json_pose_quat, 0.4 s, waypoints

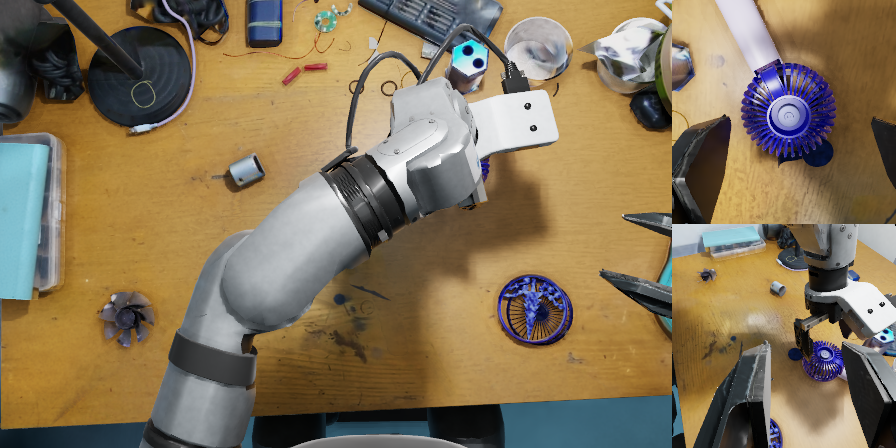R 196 -193 243, 40 83 -38, 91 -42 3, 39. L 306 -105 78, 4 -29 -95, -99 -16 1, 79. Camera 165 -4 714, 12 5 -99, -4 -100 -6
{"right": {"position": [0.196, -0.193, 0.243], "rotation": [0.289, -0.695, -0.457, -0.475], "gripper": 0.039}, "left": {"position": [0.306, -0.105, 0.078], "rotation": [0.100, 0.754, -0.639, 0.113], "gripper": 0.079}}

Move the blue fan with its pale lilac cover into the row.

{"right": {"gripper": 0.038}, "left": {"position": [0.311, -0.099, 0.014], "rotation": [0.081, 0.760, -0.637, 0.104], "gripper": 0.080}}
